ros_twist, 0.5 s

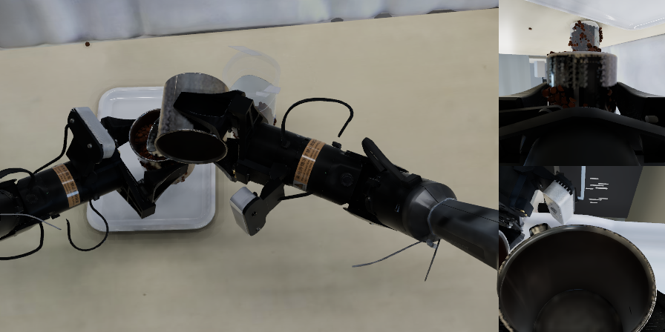R 377 27 254, 51 86 -7, -2 8 100, 79. L 424 80 128, 49 -83 -28, 86 51 -1, 79. Camera 6 -8 836, 47 -4 -88, -9 -100 -1

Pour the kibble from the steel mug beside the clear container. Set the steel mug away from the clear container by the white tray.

right_twist: {linear: {x: -0.023, y: -0.042, z: -0.012}, angular: {x: 0.22, y: 0.66, z: -0.10}}
right_gripper: {position: 0.038}
left_twist: {linear: {x: 0.061, y: 0.016, z: -0.016}, angular: {x: 0.01, y: -0.01, z: 0.18}}
left_gripper: {position: 0.039}
